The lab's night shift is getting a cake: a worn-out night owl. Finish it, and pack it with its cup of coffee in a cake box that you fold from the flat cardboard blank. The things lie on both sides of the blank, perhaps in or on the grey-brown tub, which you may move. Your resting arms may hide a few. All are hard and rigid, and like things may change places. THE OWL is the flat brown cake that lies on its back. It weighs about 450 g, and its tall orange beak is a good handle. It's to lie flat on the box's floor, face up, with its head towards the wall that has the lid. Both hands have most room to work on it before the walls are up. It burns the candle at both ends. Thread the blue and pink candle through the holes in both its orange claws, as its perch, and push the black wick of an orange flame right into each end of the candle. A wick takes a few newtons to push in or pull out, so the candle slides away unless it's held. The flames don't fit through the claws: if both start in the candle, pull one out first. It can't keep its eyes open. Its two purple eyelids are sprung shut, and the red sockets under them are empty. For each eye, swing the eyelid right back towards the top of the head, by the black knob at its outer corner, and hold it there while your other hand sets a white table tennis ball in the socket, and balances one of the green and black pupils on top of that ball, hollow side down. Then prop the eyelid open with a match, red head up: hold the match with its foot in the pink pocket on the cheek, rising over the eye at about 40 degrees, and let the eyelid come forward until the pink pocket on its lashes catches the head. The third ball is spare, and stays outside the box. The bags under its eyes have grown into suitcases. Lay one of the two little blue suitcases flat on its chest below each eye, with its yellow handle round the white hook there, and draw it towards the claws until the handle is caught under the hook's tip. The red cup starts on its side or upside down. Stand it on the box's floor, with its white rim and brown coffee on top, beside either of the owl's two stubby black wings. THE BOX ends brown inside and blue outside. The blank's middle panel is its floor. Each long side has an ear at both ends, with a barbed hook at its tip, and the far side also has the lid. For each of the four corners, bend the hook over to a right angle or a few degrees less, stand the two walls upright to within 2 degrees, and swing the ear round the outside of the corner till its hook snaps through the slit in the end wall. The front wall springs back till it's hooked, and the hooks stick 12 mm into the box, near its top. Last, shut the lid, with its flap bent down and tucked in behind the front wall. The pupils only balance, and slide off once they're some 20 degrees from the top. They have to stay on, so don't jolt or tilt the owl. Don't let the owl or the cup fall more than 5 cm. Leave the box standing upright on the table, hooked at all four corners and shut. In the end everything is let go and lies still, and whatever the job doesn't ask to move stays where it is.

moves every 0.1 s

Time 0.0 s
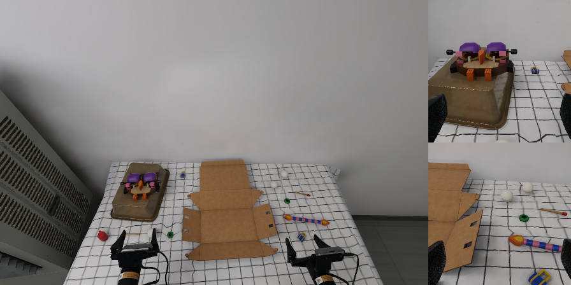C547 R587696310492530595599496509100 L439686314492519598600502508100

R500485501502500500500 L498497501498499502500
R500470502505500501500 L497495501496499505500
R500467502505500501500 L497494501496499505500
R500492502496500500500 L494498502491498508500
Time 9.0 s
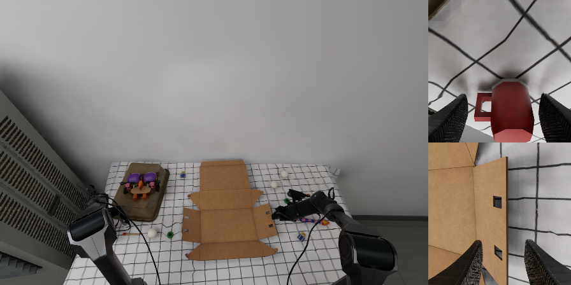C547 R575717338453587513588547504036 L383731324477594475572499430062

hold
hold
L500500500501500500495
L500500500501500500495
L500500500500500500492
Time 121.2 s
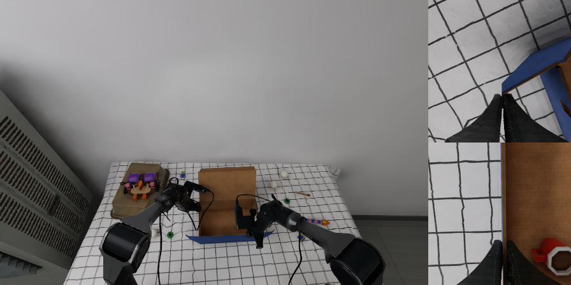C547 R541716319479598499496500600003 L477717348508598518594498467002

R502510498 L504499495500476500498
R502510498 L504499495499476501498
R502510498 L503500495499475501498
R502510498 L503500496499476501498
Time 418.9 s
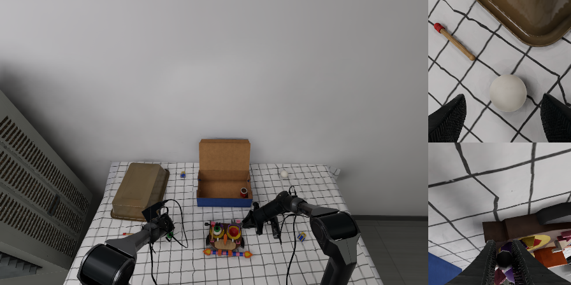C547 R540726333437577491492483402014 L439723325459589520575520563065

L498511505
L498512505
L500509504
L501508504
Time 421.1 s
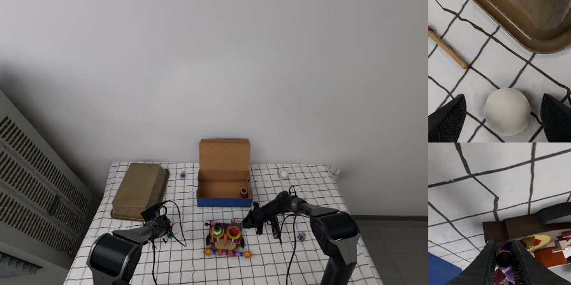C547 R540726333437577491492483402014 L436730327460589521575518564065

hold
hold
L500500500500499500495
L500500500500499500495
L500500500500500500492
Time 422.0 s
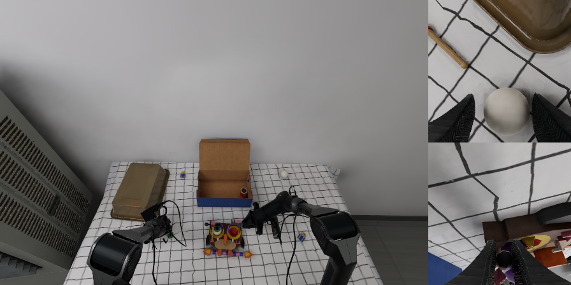C547 R540726333437577491492483402014 L436730327460589521574518564048

L500500500500500500492
L500500500500500500492
L500500500500500500492
L501500501500500500492
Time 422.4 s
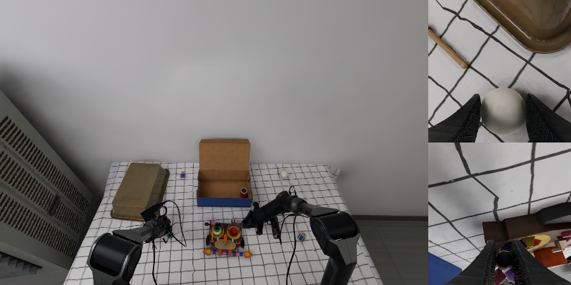C547 R540726333437577491492483402014 L436730327460589521574518564038

L501500501500500500492
L500499500500500500495
L500500500500500500495
L500500501500500500506
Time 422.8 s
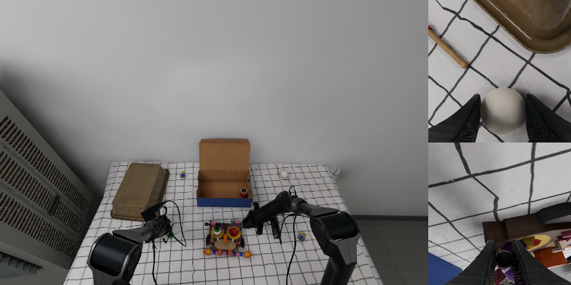C547 R540726333437577491492483402014 L436730327460589521574518564038

hold
hold
hold
L504486503501501500500
L507473505501502499500
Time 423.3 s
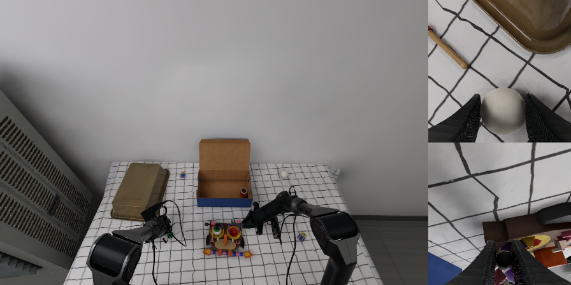C547 R540726333437577491492483402014 L436729327460589522575518564038

L517468513504506498500
L526470518506510498500
L529476519507511498500
L532478519507512497500
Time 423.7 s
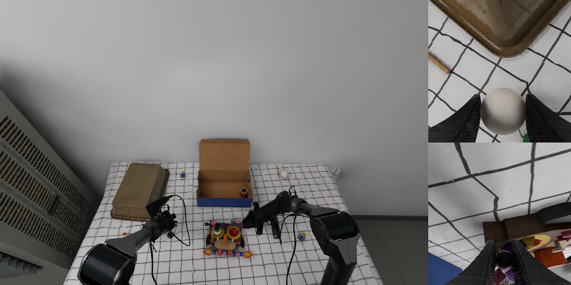C547 R540726333437577491492483402014 L444721332465589530581512557038

L535478519507513497500
L538478519507514496500
L541478517507514496500
L542479514506514496500
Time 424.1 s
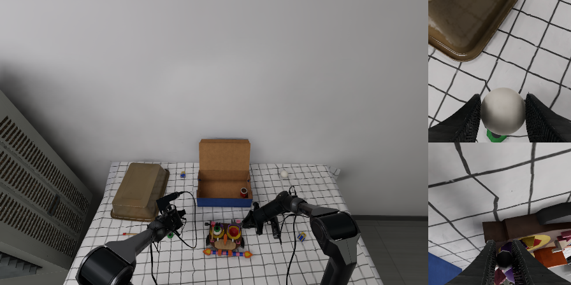C547 R540726333437577491492483402014 L456716338474588540589506545038

L543479513506514496500
L545480510506514496500
L546481508505514496500
L546482506505515496500
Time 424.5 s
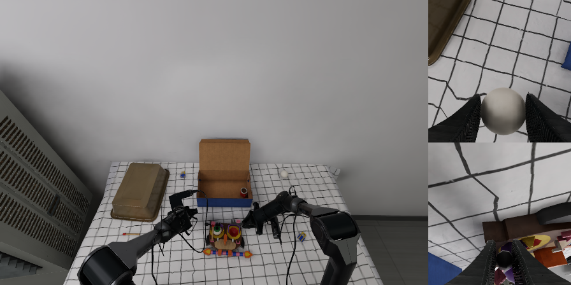C547 R540726333437577491492483402014 L470711340484586548595500531038

L546484504504515497500
L547486501503515497500
L547487500503515497500
L547490496502515498500
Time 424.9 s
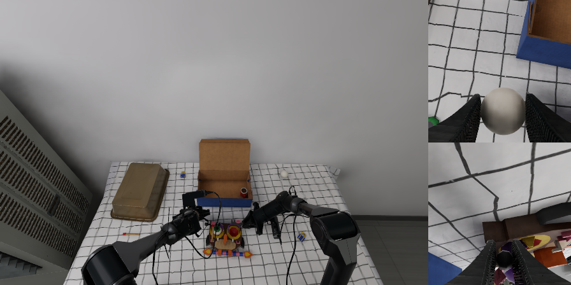C547 R540726333437577491492483402014 L484707340494585553599497515038

L547492494501515498500
L548493493501515498500
L547495490500515498500
L548497488500515499500
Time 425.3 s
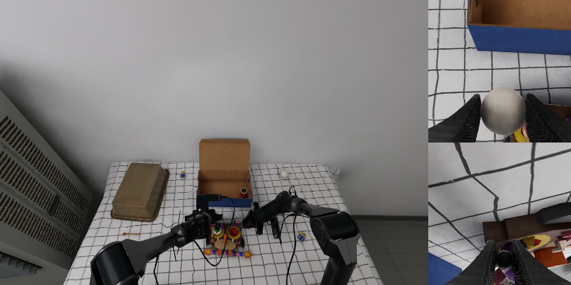C547 R540726333437577491492483402014 L498706337503585553600497500038

L548498486500515499500
L547500484500515499500
L546502482500514499500
L545503481500514500500
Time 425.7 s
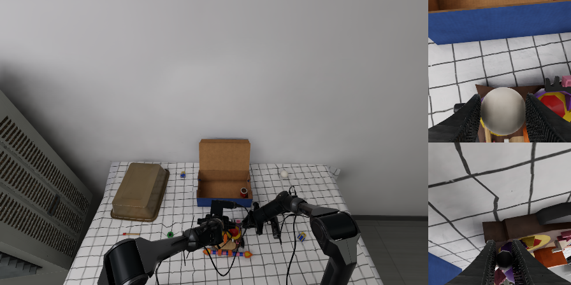C547 R540726333437577491492483402014 L512708331510585551599497485038

L541505482499513500500
L535506484499512500500
L529506486499510500500
L525505488500509500500
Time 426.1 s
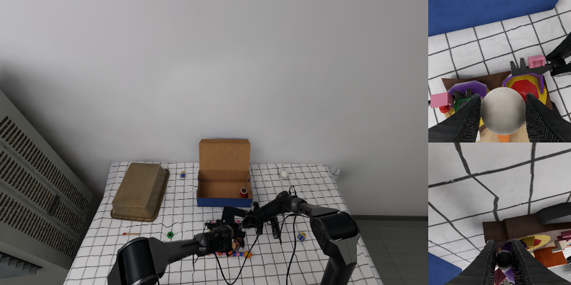C547 R540726333437577491492483402014 L521712326514586549596499473038

L521502490500507500500
L516503494500505499500
L512503498500503499500
L509504500
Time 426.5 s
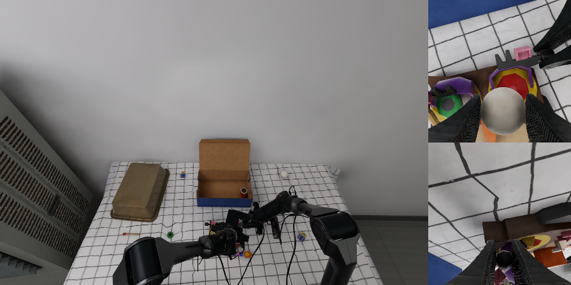C547 R540726333437577491492483402014 L524715324514587547595500470038

L509504501
L509503502501502498500
L509503503501502498500
L508501502
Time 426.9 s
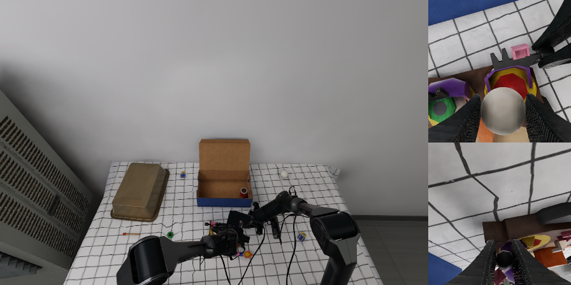C547 R540726333437577491492483402014 L525717325515587547595501469038

L506499502
L505496502
L505496502
L504496502
L504496502
L504496501
L504496501
L504496502
L504496501
L504496501
L504496501
L504496502
L504496501
L504496501
L504496501
L504496501
L504496501
L503496501
L504496501
L504496501
L504496501
L504496501
L504496501
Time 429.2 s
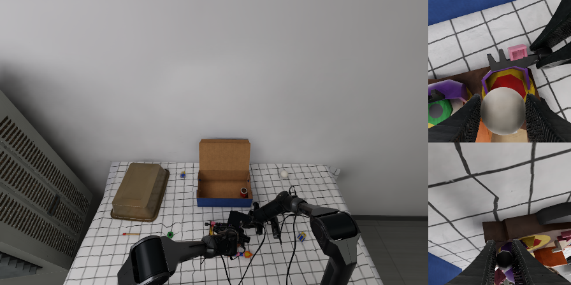C547 R540726333437577491492483402014 L525718325516587547595500468038

L503497501
L502497501
L501498500
L501498500
L501498500
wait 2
L501498500
L502503502
L503508504
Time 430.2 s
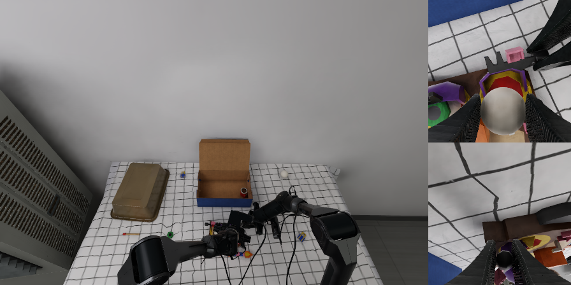C547 R540726333437577491492483402014 L526717325517586547595499468038

L502507504
L501509505
L500510505
L501511505
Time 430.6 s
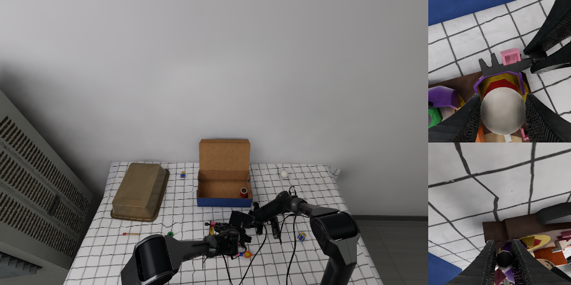C547 R540726333437577491492483402014 L528720326517586547594499467038

L501510505
L501510505
L501509506500500500500
L500508505
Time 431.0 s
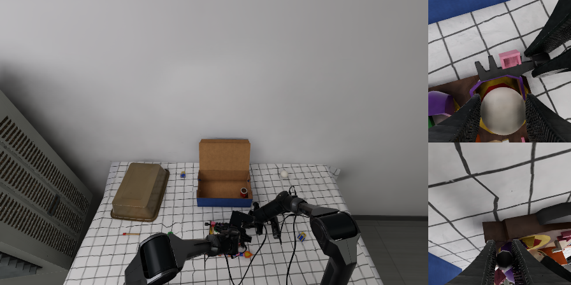C547 R540726333437577491492483402014 L528722327518586547594499466038

L500505503
L499503502
L499502502
L498502502
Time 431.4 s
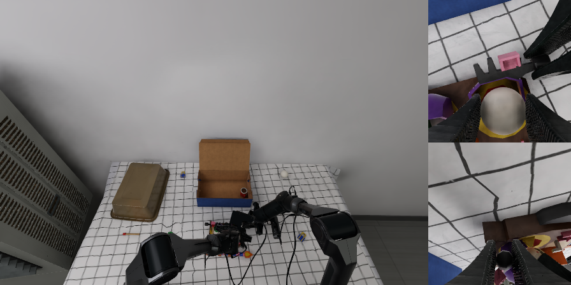C547 R540726333437577491492483402014 L529723327518586547594499466038

L498503501500499500514
L498503501500499500512
L498503501500500500506
L497503501
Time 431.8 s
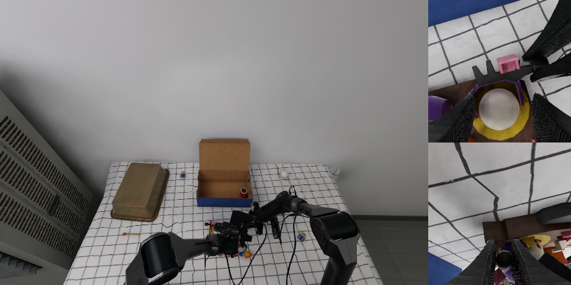C547 R540726333437577491492483402014 L529722328519586548594498466049

L497504500
L496504500
L496504500
L496504500
L496504500
L495504500
L496504500
L496504500
L496504500
L496504499
L496504499
L496504499
L497503499
L497503499
L497503499
L497503499
L497503500
L497503499
L497503500
L498502499
L498502499
L498502499
L498502500
L498502500
L498502499
L498502499
L498502499
L495489494
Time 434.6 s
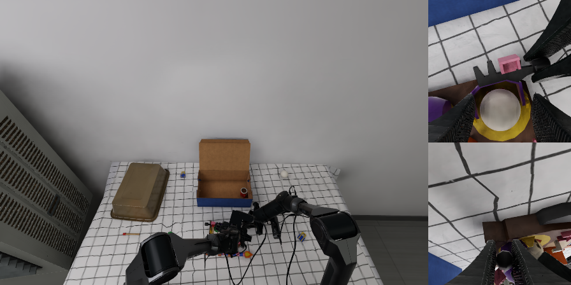C547 R540726333437577491492483402014 L529723328519586548594498466049

L493476490
L481462494499501500500
L470453500498502499500
L461463505497502500495
